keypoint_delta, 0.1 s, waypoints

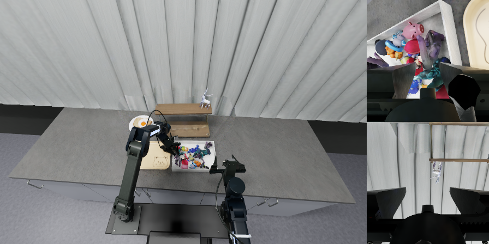R 209 710 347, -1 6 100, -100 1 -1, 84. L -55 913 471, 50 80 -34, -78 58 22, 37. Camera 987, 0 77 63, 100 0 0

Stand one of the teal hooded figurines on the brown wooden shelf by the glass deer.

L505504499527481496470524512
